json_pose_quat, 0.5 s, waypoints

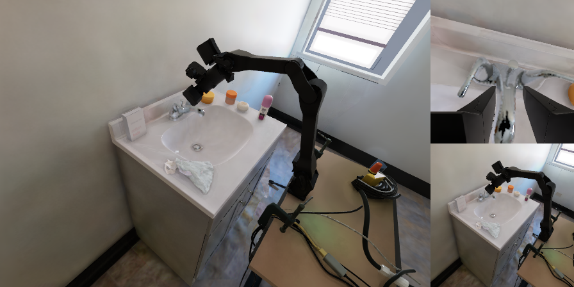R 518 5 121, 64 0 -77, 17 -98 14, 28. Camera 70 576 519, 35 -66 -66, -80 -57 15
{"arm": {"position": [0.518, 0.005, 0.121], "rotation": [0.038, 0.935, 0.105, 0.337], "gripper": 0.028}}

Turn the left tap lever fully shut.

{"arm": {"position": [0.512, 0.033, 0.110], "rotation": [-0.015, 0.940, -0.024, 0.340]}}
